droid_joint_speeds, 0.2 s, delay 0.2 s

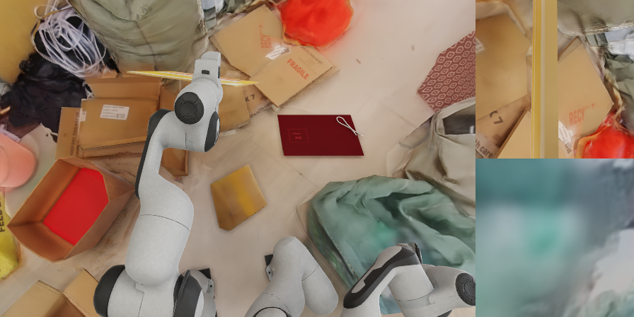R joints -67 -48 -34 -158 -27 113 68, -73 -521 308, 0 1 -100, -97 23 0, 78. L joints -23 -1 1 -109 -2 153 -47, 623 -54 534, 65 -29 -71, 67 -22 71, 6. Camera 138 -20 1269, 30 -6 -95, -21 -98 0

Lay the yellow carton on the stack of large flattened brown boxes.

[0.00, 0.00, 0.00, 0.00, 0.00, 0.00, 0.00, 0.00, 0.23, 0.01, 0.20, 0.05, -0.15, -0.07, 0.23, 1.00]
